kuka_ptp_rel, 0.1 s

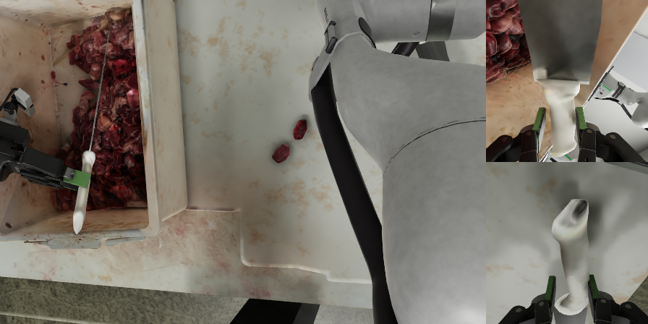R joints 34 63 -23 -82 32 127 -16, 622 -80 48, -20 1 -98, 27 -96 -6, 42. L joints -86 -82 117 -94 30 82 9, 373 464 163, -34 -82 -46, 30 -56 77, 41. Camera 453 -14 841, -6 28 -96, -2 -96 -28

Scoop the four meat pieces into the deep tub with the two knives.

R: PTP_REL {A1 0.06, A2 -0.04, A3 -0.07, A4 -0.02, A5 0.06, A6 -0.01, A7 -0.04}
R: GRIP(2.5)
L: PTP_REL {A1 0.57, A2 1.23, A3 -0.57, A4 -1.79, A5 0.60, A6 0.81, A7 -0.77}
L: GRIP(0.9)
